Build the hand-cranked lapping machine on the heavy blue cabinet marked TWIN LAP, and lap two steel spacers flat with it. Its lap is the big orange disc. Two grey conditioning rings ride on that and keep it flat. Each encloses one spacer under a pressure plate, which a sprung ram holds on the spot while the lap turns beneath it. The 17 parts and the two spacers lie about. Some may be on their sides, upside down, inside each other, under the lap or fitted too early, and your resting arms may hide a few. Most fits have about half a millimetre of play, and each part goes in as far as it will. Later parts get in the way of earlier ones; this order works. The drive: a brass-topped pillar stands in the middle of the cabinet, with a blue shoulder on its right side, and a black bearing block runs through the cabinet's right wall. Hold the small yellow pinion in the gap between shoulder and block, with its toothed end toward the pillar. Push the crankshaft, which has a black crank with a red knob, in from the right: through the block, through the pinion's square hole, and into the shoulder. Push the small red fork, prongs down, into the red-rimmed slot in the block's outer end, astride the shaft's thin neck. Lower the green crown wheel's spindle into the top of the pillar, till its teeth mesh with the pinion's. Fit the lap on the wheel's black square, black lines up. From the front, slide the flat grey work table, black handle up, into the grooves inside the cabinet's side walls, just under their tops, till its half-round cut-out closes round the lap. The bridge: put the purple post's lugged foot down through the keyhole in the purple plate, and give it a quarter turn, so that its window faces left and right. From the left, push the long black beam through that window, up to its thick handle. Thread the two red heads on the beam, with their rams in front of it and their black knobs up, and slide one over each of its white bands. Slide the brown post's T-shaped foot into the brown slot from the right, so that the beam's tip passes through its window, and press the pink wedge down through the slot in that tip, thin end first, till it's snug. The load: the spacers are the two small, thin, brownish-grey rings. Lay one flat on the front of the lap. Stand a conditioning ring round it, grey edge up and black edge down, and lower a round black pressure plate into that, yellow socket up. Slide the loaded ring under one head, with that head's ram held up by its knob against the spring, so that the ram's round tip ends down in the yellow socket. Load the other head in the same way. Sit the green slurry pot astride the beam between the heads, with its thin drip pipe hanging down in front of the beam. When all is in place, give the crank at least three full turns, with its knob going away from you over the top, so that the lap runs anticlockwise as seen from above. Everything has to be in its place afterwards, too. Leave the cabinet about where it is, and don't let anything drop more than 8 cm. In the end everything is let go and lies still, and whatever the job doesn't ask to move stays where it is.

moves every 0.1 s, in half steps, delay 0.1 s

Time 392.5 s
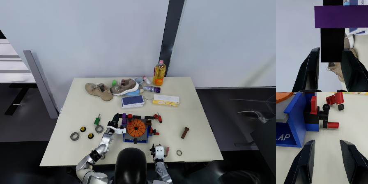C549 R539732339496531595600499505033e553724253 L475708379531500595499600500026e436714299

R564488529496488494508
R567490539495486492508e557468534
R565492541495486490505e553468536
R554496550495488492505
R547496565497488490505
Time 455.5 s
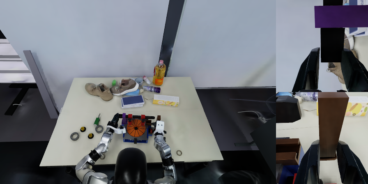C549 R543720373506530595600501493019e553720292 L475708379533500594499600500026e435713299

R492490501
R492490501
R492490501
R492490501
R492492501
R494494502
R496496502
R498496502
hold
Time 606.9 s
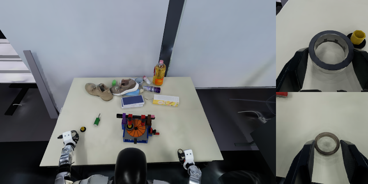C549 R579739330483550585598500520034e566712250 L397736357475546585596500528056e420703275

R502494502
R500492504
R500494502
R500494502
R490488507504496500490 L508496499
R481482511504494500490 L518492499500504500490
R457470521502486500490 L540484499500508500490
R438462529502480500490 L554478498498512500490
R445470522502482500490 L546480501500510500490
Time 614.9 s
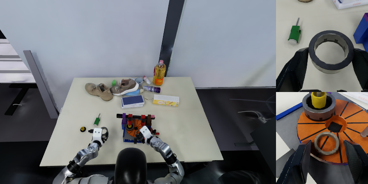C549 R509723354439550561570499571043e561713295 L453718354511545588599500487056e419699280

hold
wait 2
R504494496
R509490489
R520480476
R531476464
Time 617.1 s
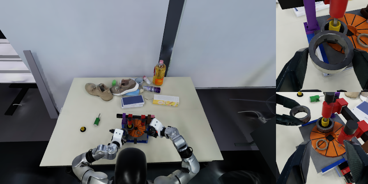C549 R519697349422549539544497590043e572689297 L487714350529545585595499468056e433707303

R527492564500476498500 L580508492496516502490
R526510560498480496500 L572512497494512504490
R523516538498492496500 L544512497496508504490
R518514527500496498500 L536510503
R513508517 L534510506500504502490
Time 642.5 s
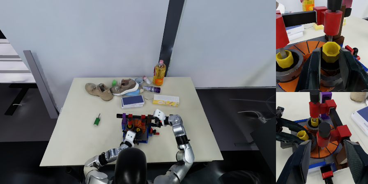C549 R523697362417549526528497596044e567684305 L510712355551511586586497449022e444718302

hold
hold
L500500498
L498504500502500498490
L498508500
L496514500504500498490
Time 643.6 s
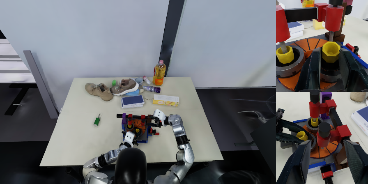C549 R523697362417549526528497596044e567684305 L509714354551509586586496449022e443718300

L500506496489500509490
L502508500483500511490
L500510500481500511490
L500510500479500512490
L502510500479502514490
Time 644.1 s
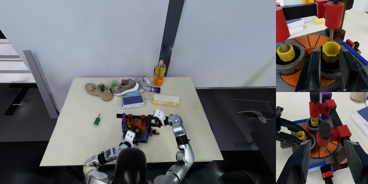C549 R523697362417549526528497596044e567684305 L509714354550518585586498450022e444717303

L504510500481502511490
L502514502481500511490
L500518504483498509490
L498518504485498509490
L498518502490498507490
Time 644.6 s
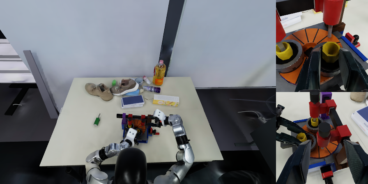C549 R523697362417549526528497596044e567684305 L510715354549533581586498449022e446713308

L498518502494500504490
L498518500
L498516502
L496516502
L496516500
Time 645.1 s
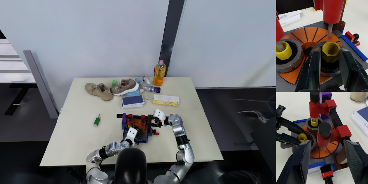C549 R523697362417549526528497596044e567684305 L510716354549535580586498449022e447713309

L496516500
L496516500
L496516500
L496516500
L496516500
L496516500
L496514500
L496512500
L496514498
L496512498
L496512498
L498512498
L498512498
L498512498
L498512498
L498512498
L498512498
L498506498
L498502498
L496494498498500502490
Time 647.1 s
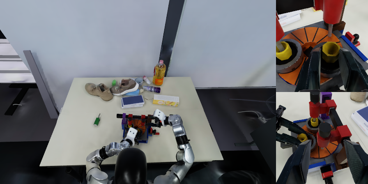C549 R523697362417549526528497596044e567684305 L510716354549535580586498449022e447713309

L498486500500498498490
L498484502510498493490
L500482504517498489490
L502482506525498486490
L503482508527498484490
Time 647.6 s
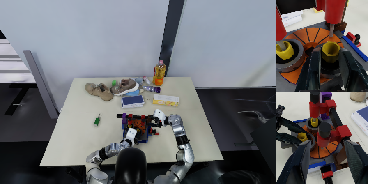C549 R523697362417549526528497596044e567684305 L509716355548532582586498450022e446714307

L504480506527500484490
L504474506529498482490
L504476506529498484490
L503478508527498484490
L504482504519500487490
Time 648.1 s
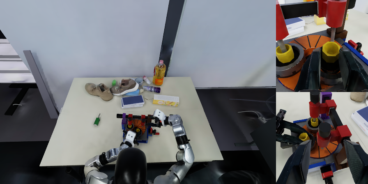C549 R523697362417549526528497596044e567684305 L510716356549514586587498451022e445718302

L504488502513500491490
L504494500508500493490
L502498500506500496490
L502498500
L502500500
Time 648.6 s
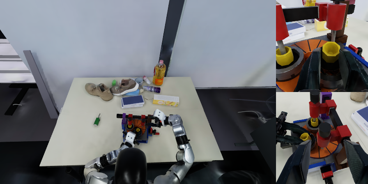C549 R523697362417549526528497596044e567684305 L510715356549506587587498451022e445720300

hold
hold
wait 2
L500500496
L498500494498500500490
L495502490496500502490
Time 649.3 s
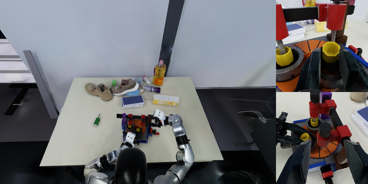C549 R523697362417549526528497596044e567684305 L510716356549505587587498451022e445720300

L493502486494502502490
L493502488492502503490
L495498490492500505490
L500498496486500507490
L502500498483500509490
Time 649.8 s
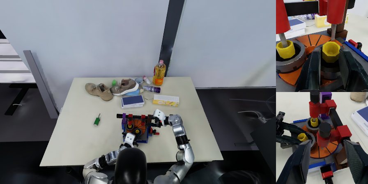C549 R523697362417549526528497596044e567684305 L509717355549511587587499451022e444719300

R492504503498500498500 L502500500481502511490
R486508505 L502500500481502509490
R473516508496502498500 L502500502483502509490
R467522510494504498500 L502500502482500507490
R465522511 L504500502486500507490
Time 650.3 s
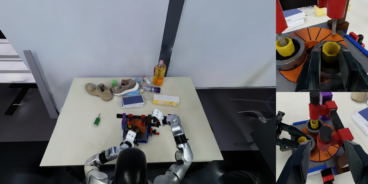C549 R520698362417549526529499596044e565684306 L509718355547527584587500451022e445716304

R467522510 L504502502488500507490
R476516508 L502504502492500503490
R482514505 L502506502
R492508503 L502504502
R494506502
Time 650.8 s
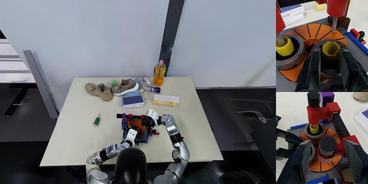C549 R514701364417550526529500596044e563686309 L509719355546533583587500451022e447715307

R498504500500500498460 L500504500
R498504500500500498460 L500504500
R500502500500500498470 L500504500
R500502500500500498480 L500504500
R500502500500500498480 L500504500
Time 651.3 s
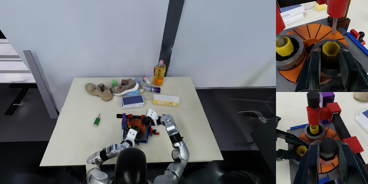C549 R514702364417550526530500596021e562686309 L509719355546533582587499452022e447715307

R500502500500500498480
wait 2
R500498500
R500494500
R500486500
R500480502
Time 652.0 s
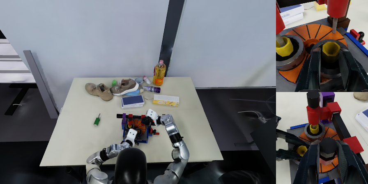C549 R514701364418551525530500595021e562686309 L509719355546533582587499451022e447715307

R502480502
R502480502
R500478502
R500476502
R502482502
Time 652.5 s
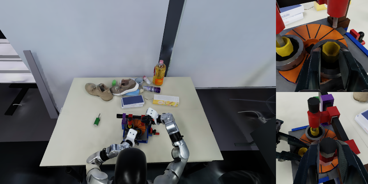C549 R514698364418552525530501595021e562684310 L509719355546533582587499451022e447715307

R502484500
R502484502
R502486502
R500488502
R500492502
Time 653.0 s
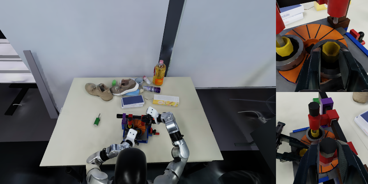C549 R514696364418552525530501596021e561682310 L509719355546533582587499451022e447715307

R500492502
R500492502
R500492502
R500492502
R500494500
R500496500
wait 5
R502496500 L502502500
L504502502
L511502507
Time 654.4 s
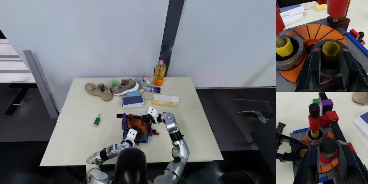C549 R514696364418551525529500596021e561682310 L509719355546533582587499451022e447715307

L517500511
L521502515
L521502519
L522502521
L520502523
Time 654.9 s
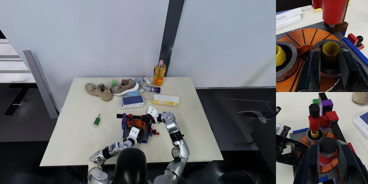C549 R514695364418551525529500596021e561682310 L513718358547533582587499451022e450714309

L513502515
L509502515
L507502516
L509502517
L505502512
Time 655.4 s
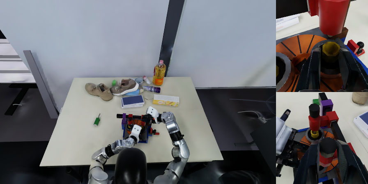C549 R514695364418551525529500596021e561682310 L516718362547533582587499451022e453713311

L503504512
L503502514
L503502514
L503504512
L501504510
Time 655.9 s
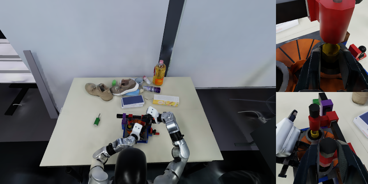C549 R514695364418551525529500596021e561682310 L517718364547533582587498451022e455712312

L500502506
L500502504
hold
hold
hold
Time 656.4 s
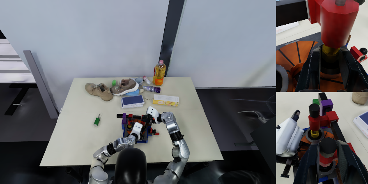C549 R514695364418551525529500596021e561682310 L518718365547533582587498451022e455712313

hold
R500502500 L498504500
R498504500 L498504500
R498510500 L498504500
R500514500 L498506500
R498518500 L498506500
R498520500 L498506500
R498516500 L498506500
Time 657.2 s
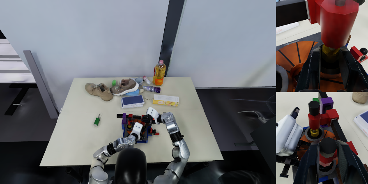C549 R514697364418551526529500596021e562683310 L518718365547533582587499451022e455712313

R498516500 L498506500
R498518500 L498506500
R498516500 L498506498
R498512500 L498506500
R498510500 L498506500
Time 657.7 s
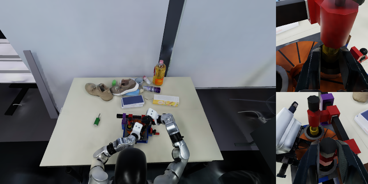C549 R514699364418551526529499596021e562685309 L518718365547533582587498451022e455712313

R498510500 L498506500
R498510500 L498506500
R498510500 L498506498
R498510500 L498506500
R498510500 L498506498
R498510500 L498506498
R498510500 L498506500
R498508500 L498506500
R498508498 L498506500
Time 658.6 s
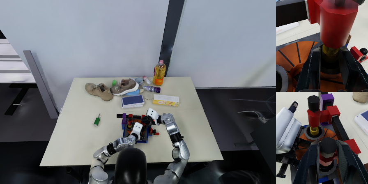C549 R514699364418550526529499596021e562685309 L518718365547533582587499451022e455712313

R498508498 L498506498
R498508500 L498506500
R500508500 L498506500
R500508500 L498506500
R500508500 L498506498
R500504500498500500514 L498502498498500502514
R500500500498500500514 L500498498498500502513
R498502498498500500512 L498500500500500502511
R498500494
R498500494 L496500502
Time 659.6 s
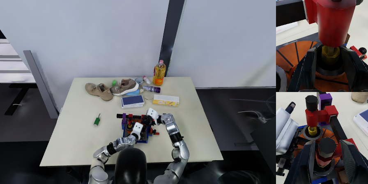C549 R514700365418550527530499595033e562685309 L518718365548533581587499450034e455712313

R498500494 L496500502
R506496494 L492498495
R511492491 L489496489
R529482486 L480488469
R541472481 L475480456
R541468481 L475474454
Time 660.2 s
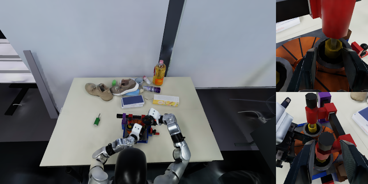C549 R518698364418551527531499595033e564684308 L515719362546535582587500451034e454713312

R531470482 L483468459
R519480481500496498500 L482468475504500496500
R513488479502498494500 L481472485504500494500
R512498469503496484500 L463476489504500494500
R515506463502498478500 L447474490506500494500
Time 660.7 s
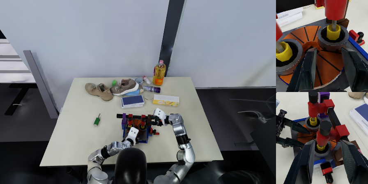C549 R525695361420553528531497595033e567681304 L509718356545537581587501451034e447713309

R519522463504498474500 L435472491506500494500
R522532466504498470500 L431470491505502492500
R520530472504496474500 L438470496505500492500
R523536480504496474500 L438472502507500491500
R527544486504498472500 L436478509506500494500
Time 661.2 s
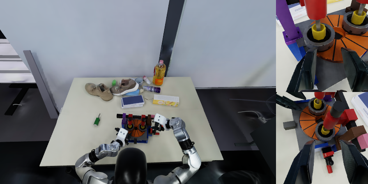C549 R530698354431566530528487595033e572680299 L494718354545539581587501451034e434710301

R527544488506498472500 L431482515506498496500
R529548490506496470500 L431482521506494500507
R531552492506496470500 L426486525502490504507
R530550494506496472500 L432488525500490506500
R532554498506496470500 L430492527497486508500
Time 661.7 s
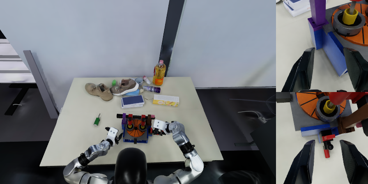C549 R535707353444576532523478595033e574680295 L480720355542543580588501453040e425704292

R534562502506494468500 L428498525491482513500
R530554502504494472500 L435498523491484513500
R531560508506494473500 L433500523489482515506
R533566514506494472500 L430500525487482515506
R529562514504496476500 L435500523489482515500
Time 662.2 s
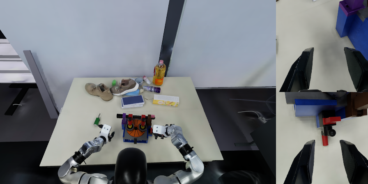C549 R541720353460585534512468594033e575683294 L463724359527556578592507462044e421697291

R529556516504498478500 L436506525489482515500
R527554516503498482500 L432512529487482517500
R523548514501498484500 L434510531489484517500
R521536513501498486500 L430516535487482519500
R517526507499498490500 L431518539489482521500
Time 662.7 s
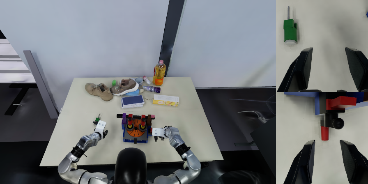C549 R546731357471588536505463593033e573687296 L450728363511569572595514471046e422694295

R512522505499500492500 L435520539489482519500
R510516501 L452512528495488514500
R508510499 L460508525497490510500
R508506497 L466502529501492510500
R506504498 L468500530501492510500
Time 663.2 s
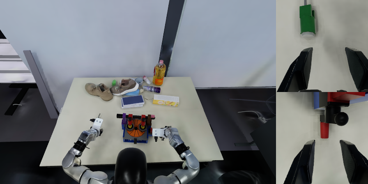C549 R547734358474589537503462593033e573688297 L440734367499576565595521477046e425693300

R504504498 L474496528503494508500
R504504498 L478494524502494506500
R504504498 L482490523504494506500
R506502498 L486488523506496506500
R504502498 L486488523506496506500
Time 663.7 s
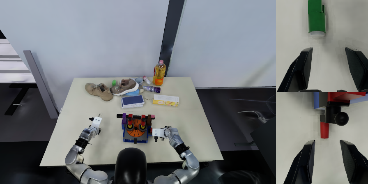C549 R547735359474589537503462593033e573688297 L435738370492579561595525480046e427693304

R504502498 L486488525506496504500
R504502498 L490486527506498504500
R504502498 L492482523508498503500
R504502498 L495480518508500503500
R504502498 L499478516510500501500
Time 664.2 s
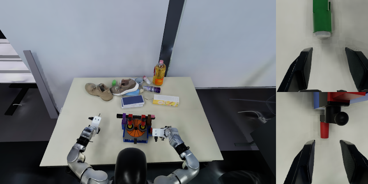C549 R547735359474589537503462593033e573688297 L433740371488580559594527481046e429694306

R504502496 L499478516510500501500
L501476518510500499500
L501478516510500499500
L501478516510500499500
L501476518510500499500
L501478516510500499500
L499478516510500501500
L499476516510500501500
L499478516510500501500
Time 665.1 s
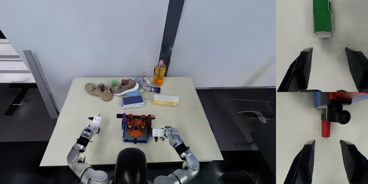C549 R547735358475590536503463593033e573688297 L433740371488580559594527481046e429694306

L501478516510500499500
L498478524512500499500
L494480530514500499500
L487488545516502499500
L488490555518502497500
L486496555516502499500
L485498549514500501500
